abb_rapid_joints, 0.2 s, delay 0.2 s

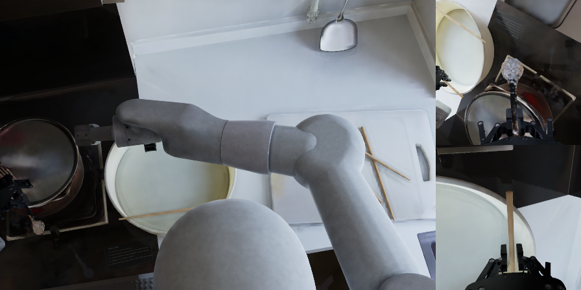R joints 81 -9 -98 -58 22 67 38, 521 110 91, 42 -1 -91, 91 -1 42, 14. L joints -131 84 134 -92 -17 -57 -72, 352 363 209, 8 -47 -88, -48 76 -45, 7. Camera -37 40 1196, 41 -6 -91, -15 -99 0
T_ROB_R: MoveAbsJ [81.4,-9.1,-98.1,-58.3,21.9,66.8,37.7], vmax, fine, tool0;
T_ROB_R: g_MoveTo 13.5;
T_ROB_L: MoveAbsJ [-131.3,84.1,134.3,-92.4,-16.6,-56.9,-71.6], vmax, fine, tool0;
T_ROB_L: g_MoveTo 6.9;

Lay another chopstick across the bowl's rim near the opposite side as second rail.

T_ROB_R: MoveAbsJ [82.5,-8.6,-98.2,-60.1,22.6,67.9,37.7], vmax, fine, tool0;
T_ROB_R: g_MoveTo 12.5;
T_ROB_L: g_MoveTo 0.0;
